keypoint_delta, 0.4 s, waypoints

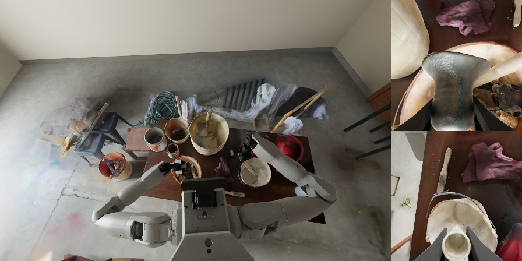R 326 1082 338, -11 94 -32, -13 31 94, 21. L -74 1199 322, 65 73 21, 8 20 -98, 40. Camera 1450, 0 88 47, 100 0 0

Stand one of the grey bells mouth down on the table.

R480581533527503510537492470 L500498502496492540502508462
